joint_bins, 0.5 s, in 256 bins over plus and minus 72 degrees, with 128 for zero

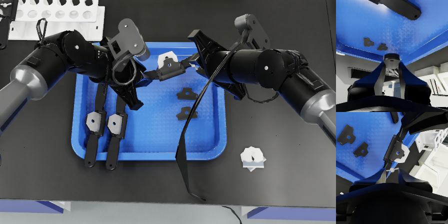R joints 26 98 -69 31 34 44, 367 -60 139, 41 51 -75, 47 59 66, 23. L joints -22 105 -73 -38 45 62, 356 54 105, 22 -60 -77, 90 43 -8, 23. Camera -3 0 846, 35 0 -94, 1 -100 0

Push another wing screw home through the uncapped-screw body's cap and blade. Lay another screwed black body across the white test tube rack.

125 140 110 133 148 142 46 128 128 128 128 128 128 0
